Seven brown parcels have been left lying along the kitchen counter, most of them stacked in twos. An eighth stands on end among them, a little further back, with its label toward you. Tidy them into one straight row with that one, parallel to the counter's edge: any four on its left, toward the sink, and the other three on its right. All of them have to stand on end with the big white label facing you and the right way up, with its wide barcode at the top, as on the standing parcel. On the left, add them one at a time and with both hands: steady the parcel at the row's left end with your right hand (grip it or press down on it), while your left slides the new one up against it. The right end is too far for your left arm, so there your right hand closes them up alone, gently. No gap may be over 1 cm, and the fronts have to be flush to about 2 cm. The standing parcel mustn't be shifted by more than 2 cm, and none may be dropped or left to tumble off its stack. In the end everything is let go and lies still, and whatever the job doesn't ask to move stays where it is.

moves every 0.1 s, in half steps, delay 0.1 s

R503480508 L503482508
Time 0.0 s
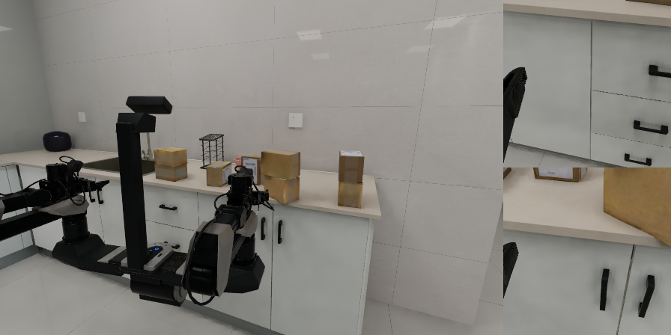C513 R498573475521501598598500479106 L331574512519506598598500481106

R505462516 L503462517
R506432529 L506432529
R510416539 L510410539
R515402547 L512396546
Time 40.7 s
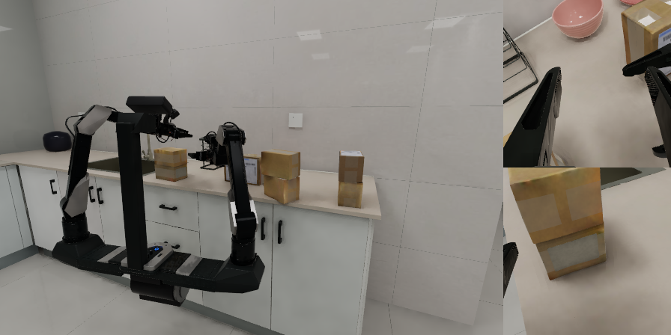C513 R428554566432501573573510568105 L420528565577521561556523421075

R431484526522490505500 L450478479496476490531
R429494523519490505500 L443476469498476489516
R433494520518490503500 L443482460498478489505
R458480512517494504500 L461504456497490492500
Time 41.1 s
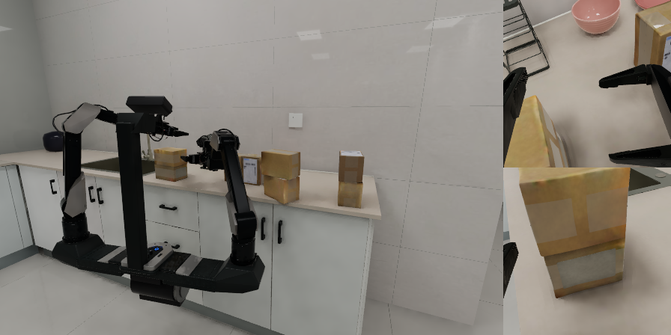C513 R415560571427498569568505573105 L411525558569518570569515429105

R483464503513498506500 L481518458499502494500
R497454499513500506500 L489520479
R499448498514500508500 L497522488497502495500
R501450497513500506500 L504518491495504489500
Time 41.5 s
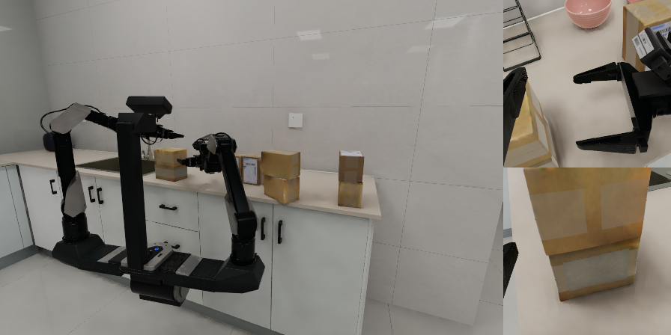C513 R413562571426498568567505574105 L411527551572516568567511426105

R502450499513500506500 L504522491495504489500
R502462499510500505500 L501518494497502492500
R499474498507500503500 L499514498497500495500
R499490498 L497510499497500495500
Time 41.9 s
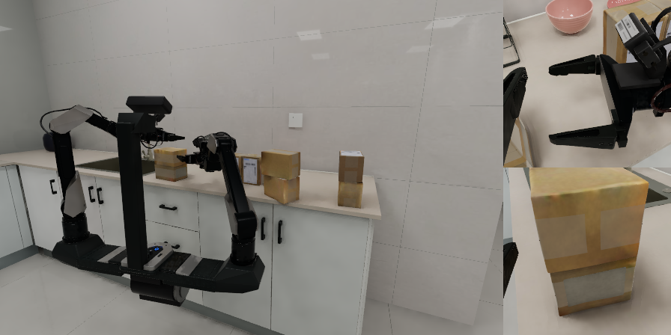C513 R413556571427492567567503574105 L413531548576513563563504423105

R500494500 L497510499497500492500
L497512499497500492500
L499512498496500493500
L497510499497498495500
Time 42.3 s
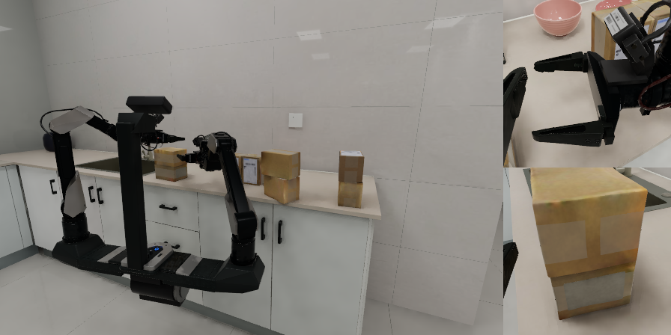C513 R413555571427492567567503574105 L414532546579509561561499421105

L494506506
L492504510
L493502511
L493502511
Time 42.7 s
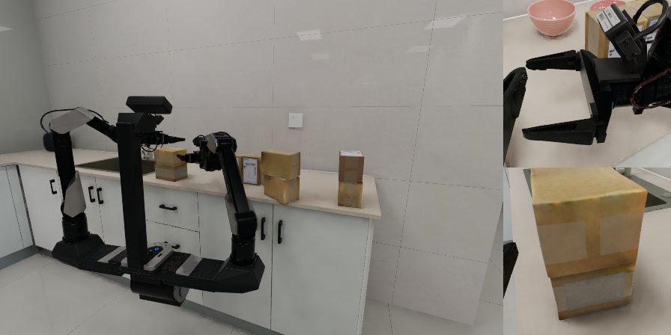C513 R413555571427492567567503574105 L414533545579509560560498420105

L493502511
L492502510
L494502509
L496500505
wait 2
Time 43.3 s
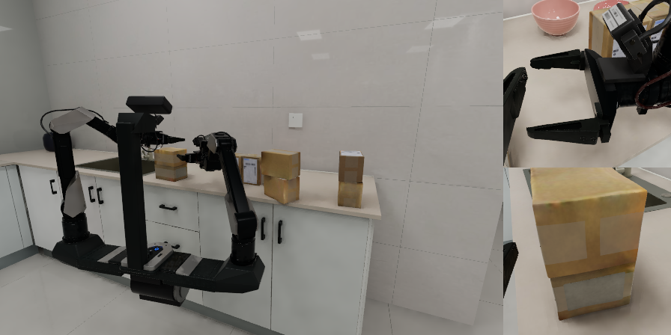C513 R413555571427492567567503574105 L414533546579509561562498421105

hold
R484514508
R467530518
R459540521
R460540520
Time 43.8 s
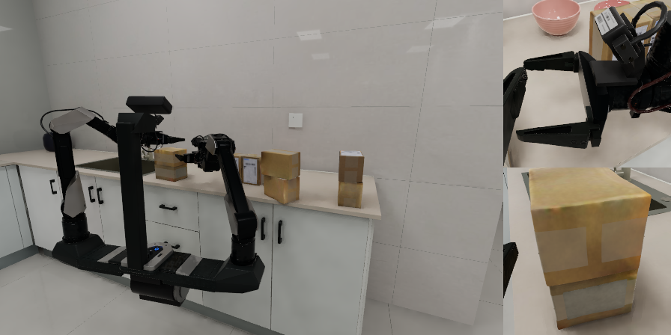C513 R409558574427491568568502574105 L414533546579509561562498421105

R462522521
R459508521
R470504521
R484504524
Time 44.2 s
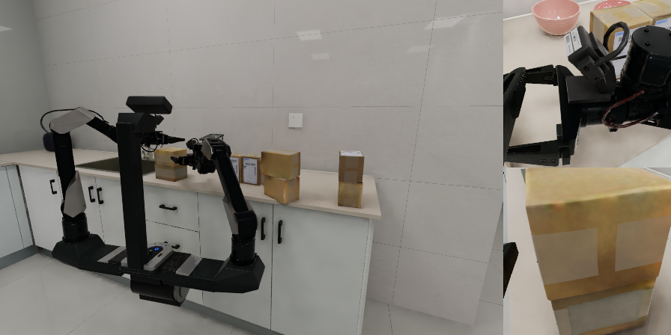C513 R402559577427491567567503574105 L414533546579509561562498421105

R498508523
R505508520
R508508516
R508506514
